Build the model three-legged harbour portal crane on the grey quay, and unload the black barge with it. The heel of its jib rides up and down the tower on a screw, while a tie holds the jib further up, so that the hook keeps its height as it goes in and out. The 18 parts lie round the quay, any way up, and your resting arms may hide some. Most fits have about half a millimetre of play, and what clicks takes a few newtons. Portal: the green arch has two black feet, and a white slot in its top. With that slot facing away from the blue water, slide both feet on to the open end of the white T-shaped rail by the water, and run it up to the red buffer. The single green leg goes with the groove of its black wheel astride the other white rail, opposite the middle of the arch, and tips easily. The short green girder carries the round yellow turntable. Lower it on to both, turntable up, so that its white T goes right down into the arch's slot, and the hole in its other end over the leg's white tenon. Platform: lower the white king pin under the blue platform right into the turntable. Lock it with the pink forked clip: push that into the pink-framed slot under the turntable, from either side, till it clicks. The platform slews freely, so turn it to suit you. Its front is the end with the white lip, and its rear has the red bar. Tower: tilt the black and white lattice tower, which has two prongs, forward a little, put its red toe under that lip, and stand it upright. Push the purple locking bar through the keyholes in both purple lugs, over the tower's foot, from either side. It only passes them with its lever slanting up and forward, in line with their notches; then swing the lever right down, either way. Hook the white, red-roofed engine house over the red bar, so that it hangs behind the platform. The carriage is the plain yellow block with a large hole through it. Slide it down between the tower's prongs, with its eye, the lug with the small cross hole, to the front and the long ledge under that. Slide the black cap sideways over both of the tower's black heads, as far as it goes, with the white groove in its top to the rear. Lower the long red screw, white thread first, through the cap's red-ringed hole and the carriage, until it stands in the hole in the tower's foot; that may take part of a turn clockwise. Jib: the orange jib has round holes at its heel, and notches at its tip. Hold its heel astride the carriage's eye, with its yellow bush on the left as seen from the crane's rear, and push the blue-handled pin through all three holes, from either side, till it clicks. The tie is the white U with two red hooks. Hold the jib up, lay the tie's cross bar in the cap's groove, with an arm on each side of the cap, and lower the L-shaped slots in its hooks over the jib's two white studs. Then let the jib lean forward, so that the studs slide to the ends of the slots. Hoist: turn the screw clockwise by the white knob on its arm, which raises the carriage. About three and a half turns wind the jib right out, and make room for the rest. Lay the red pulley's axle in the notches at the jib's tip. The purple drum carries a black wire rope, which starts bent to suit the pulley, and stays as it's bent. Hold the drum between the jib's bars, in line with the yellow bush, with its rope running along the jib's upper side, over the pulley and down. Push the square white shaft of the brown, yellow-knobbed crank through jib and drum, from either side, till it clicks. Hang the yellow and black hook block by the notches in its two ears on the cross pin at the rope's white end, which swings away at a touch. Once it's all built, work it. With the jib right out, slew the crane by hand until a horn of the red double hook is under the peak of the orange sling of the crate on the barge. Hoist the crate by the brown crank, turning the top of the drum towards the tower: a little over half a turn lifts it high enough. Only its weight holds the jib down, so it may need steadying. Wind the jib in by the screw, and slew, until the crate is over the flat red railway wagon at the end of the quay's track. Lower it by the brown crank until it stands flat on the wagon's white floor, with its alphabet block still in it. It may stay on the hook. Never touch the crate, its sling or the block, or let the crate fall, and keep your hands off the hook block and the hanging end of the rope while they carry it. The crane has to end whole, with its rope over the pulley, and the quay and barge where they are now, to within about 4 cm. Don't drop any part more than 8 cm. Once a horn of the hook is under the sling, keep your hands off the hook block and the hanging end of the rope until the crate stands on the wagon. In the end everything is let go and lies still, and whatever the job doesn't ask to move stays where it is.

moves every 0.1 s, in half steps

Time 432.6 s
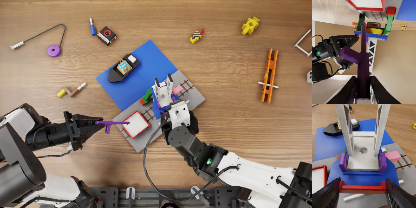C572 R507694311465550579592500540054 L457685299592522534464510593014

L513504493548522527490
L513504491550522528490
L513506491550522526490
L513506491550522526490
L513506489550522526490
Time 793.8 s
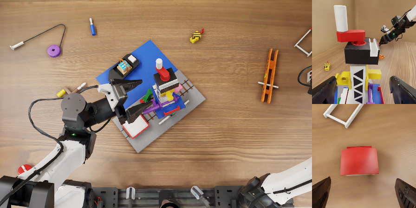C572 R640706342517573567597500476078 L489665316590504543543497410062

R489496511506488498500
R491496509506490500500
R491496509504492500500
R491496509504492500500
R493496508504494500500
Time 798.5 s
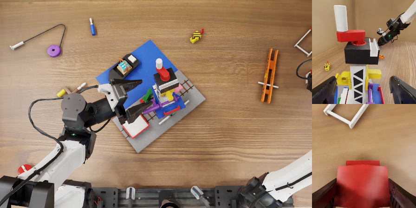C572 R639712349510576565598504480056 L489665316590504543543497410062

R509436513511498491490
R509436513513498491490
R511436513513498489490
R509442513511500491490
R507458511509500493490
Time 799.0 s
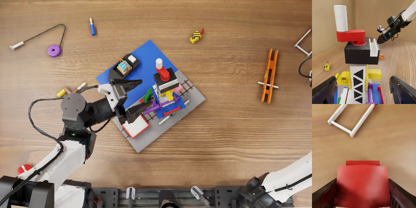C572 R640706349512573567598501480056 L489665316590504543543497410062

R504478506506500496490
R502496502
hold
hold
hold
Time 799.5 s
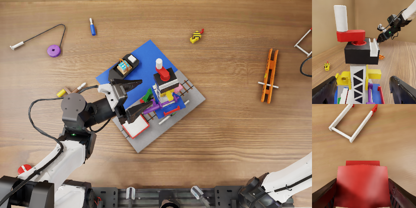C572 R641704350513572568598500480056 L489665316590504543543497410062

R498504500
R498504500
R498504498
R496506498
R469498508498496502490 L505508488490502497500
R443490516496494502490 L510518477480506495500
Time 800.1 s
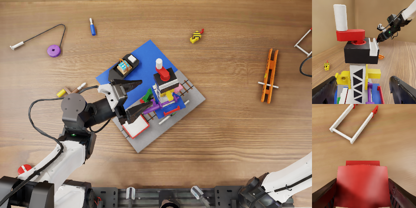C572 R640704351513571569598500482056 L489666316590505543543495410062

R418482522496492504490 L514526467472508494500
R435486511494496504490 L512520473478506494500
R440490504494498502490 L514516469476508494500
R436496497490500501490 L515518465474510494500
R426496495488500501490 L517524461470510492500
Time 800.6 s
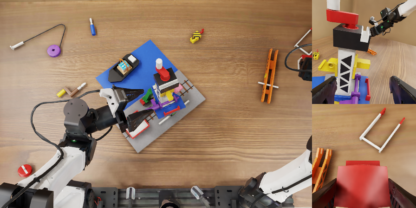C572 R625699357507572569599501489056 L490670311591509540541480411062

R442498498492500501490 L514518469476510492500
R444494496492500499490 L514518469474508494500
R439498490490500499490 L515518465474508494500
R429496487488500499490 L515524457470510494500
R445498490492500499490 L510518469476508494500
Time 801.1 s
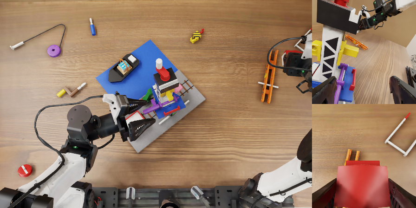C572 R610694359502573569600502495056 L492675305593512535537465414062

R445498488492502499490 L510518471474508494500
R441502482490502499490 L510518469470508494500
R429500479488502499490 L511524463466508494500
R445502482490500499490 L510516471474506494500
R449500480492502497490 L508516474474504496500
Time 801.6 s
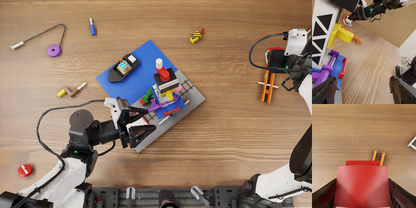C572 R595691359498573568600503500056 L492679300594514531534451420062

R446502474490502497490 L508518476470502496500
R432502469490500497490 L508518476468502496500
R448504476492500497490 L505514482476502496500
R452504473492502497490 L505514486476500496500
R448506466490502495490 L505516488472498496500
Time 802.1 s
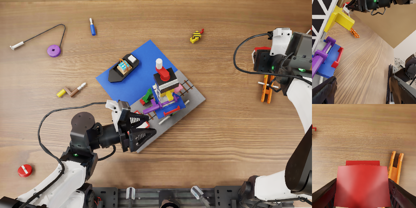C572 R582687357495574567600503505056 L493682297594517529533438429062

R435506459488500495490 L505518488466496496500
R454506469490502495490 L503514492474496496500
R458506467492502495490 L502512496474494496500
R457508459492502495490 L500514500472492496500
R441508452490500493490 L500516502468492498500
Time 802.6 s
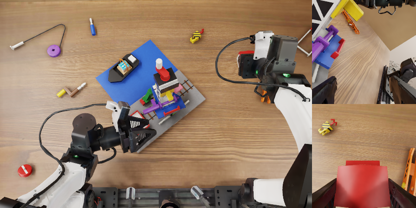C572 R568684352491575565599503511056 L492684296594520529534426441062

R458508463492502495490 L502512500474494498500
R463508461492502493490 L499508508476490498500
R463512453492504493490 L497504514476488496500
R452512444491502491490 L497506518472486498500
R467512458492502493490 L497502516478488498500
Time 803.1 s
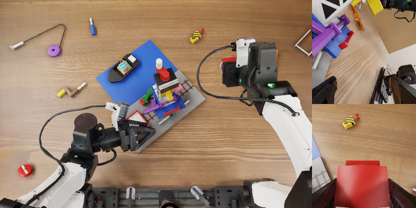C572 R554681344486575564598503518056 L491688296592525530536417458062

R473510456495504492490 L497498520480488497500
R472514448495504492490 L496492524482486497500
R458514437493500491490 L496496524476486496500
R475514454495502492490 L498490524484488497500
R481514455495504492490 L498486528484486495500
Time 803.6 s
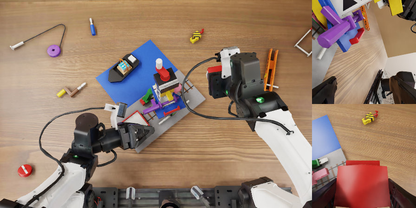C572 R543679336482575564597504524056 L490691296590529532538411473062

R480516444495504490490 L496486528482486497500
R469516432495500490490 L496490530478484496500
R485516451497502490490 L498484530486486497500
R491518451499504490490 L498480528494490496500
R490522443499502488490 L500482522500492498500
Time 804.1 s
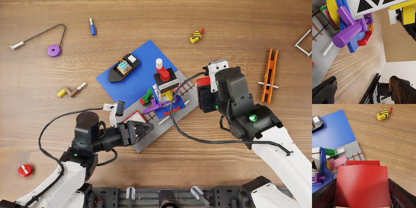C572 R533678324477574563595503530056 L490692298589532534538409487062

R477524428497498488490 L501480520
R491520453499504490490 L501480520
R486526465501504490490 L503480518
R476536466501502488490 L503484514
R463538461501498488490 L501490508
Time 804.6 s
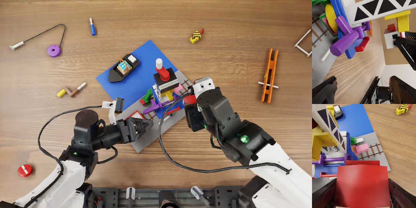C572 R523679313471574561592503540056 L489690300588531536538409487062

R478532476503502490490 L502496504
R487532487503506490490
R493536491503508488490
R489538491503506488490
R494540494501508486490
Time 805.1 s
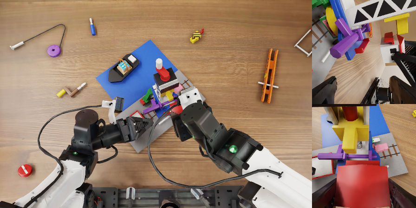C572 R514680308465572561589505545056 L489690300587531537538409487062

R502538496501508486490
R506536500503508486490
R508534501503508486490
R508534501501508484490
R508536501501508484490
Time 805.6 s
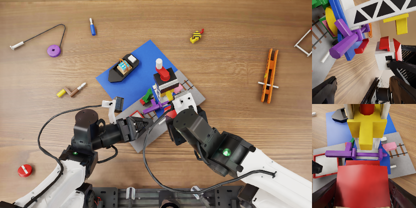C572 R511682306464571560588505547056 L489690301588531537538409487062

R506534502503508486490
R512530505503508486490
R518530507503510486490
R522530508501510484490
R522530508501510484490
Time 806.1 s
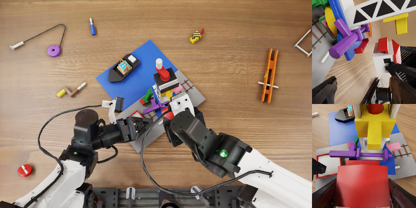C572 R509682305463571560588505548056 L489689301588531537538409486062

R522530508501510484490
R522528508501510484490
R522524508503508486490
R516514505503506490490
R510506505502504494490
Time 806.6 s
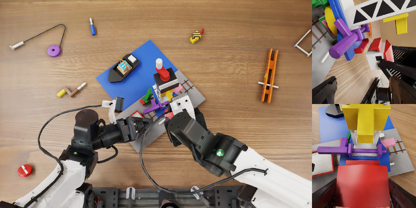C572 R511685306470572562590500544056 L489689301588531537538409486062

R504502502
hold
hold
hold
R500506500498500502490
R500512502
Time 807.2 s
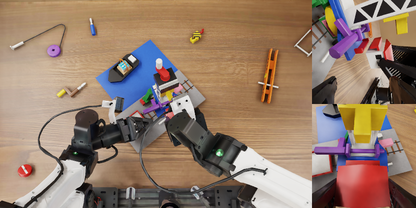C572 R512686306471572562590498544056 L489690301588531537538409487062

R498516500498502504490
R494516500
R496510500
R496504502
R496500502
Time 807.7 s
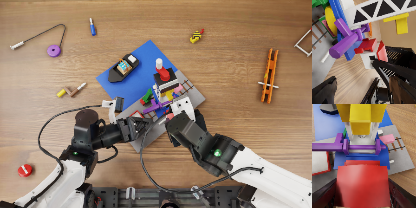C572 R512688306471573562590499543056 L489690301588531537538409487062

R494498502
R496498502
R496498502
R496498500
hold
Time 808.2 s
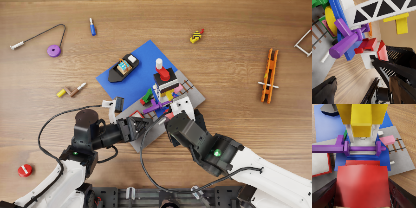C572 R512688306471572563591500543056 L489690301588531537538409487062

hold
R498500500500498502490
R496500502502498504490
hold
hold
hold
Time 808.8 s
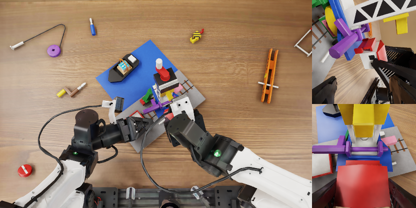C572 R511688306469572563590501543056 L489690301588531537538409487062

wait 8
R504496502
R506492502500502498490
R506492502
R506494504
R504492506
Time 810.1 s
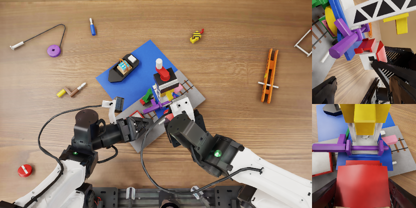C572 R511689306469572562590501544056 L489690301588531537538409487062

R504492506
R504492504
R504490506
R504490506
R502490506
R500490506
R498492504
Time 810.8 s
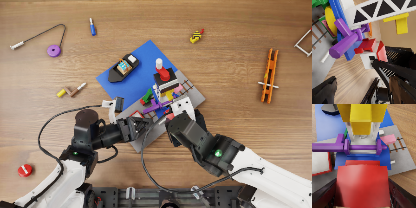C572 R512688306470573562590500543056 L490690301588531537538409487062

R498492504
R498492504
R498494504
R500496502
hold
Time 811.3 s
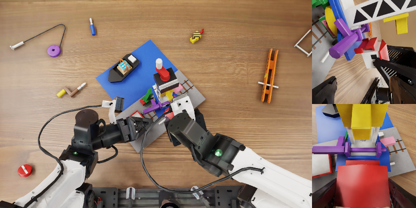C572 R511687306470572563590501543056 L489690301588531537538409487062

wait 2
R500504500
R498506500
R498510498
R496512496500498500490
R496514496
R496518496
R496520494
R496524494
R498524494
R498524494
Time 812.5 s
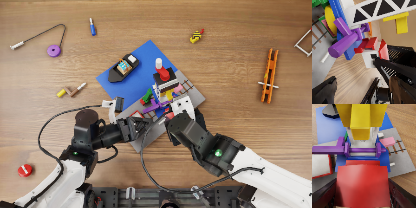C572 R511687307470571563590501543056 L489690301588531537538409487062

R498522494
R498522496
R500522496
R500522496
R500520496
R498518496
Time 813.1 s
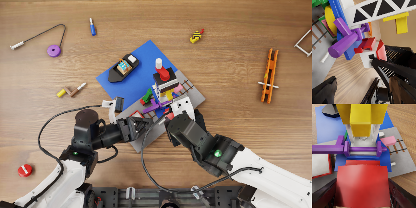C572 R511689306469571563590501543056 L490690301588531537538409487062

R500514496
R500508496
R500504496
R500504496
R500504498
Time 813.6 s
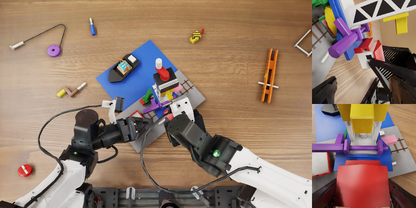C572 R511690306470572563590500543056 L490690301588531537538409487062

R500504498
R500502498
R502502498
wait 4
R500504498
R500508498
R500510498
R500512498
R498510498
R498508498
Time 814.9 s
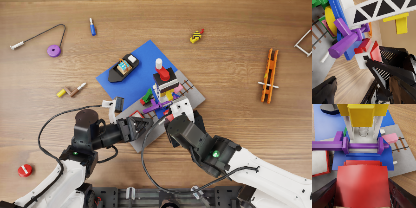C572 R511691306470571563590500543056 L490690301588531537538409487062

R500506498
R500504498
R500504498
R498504498
R500504500
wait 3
R500500500500500500514
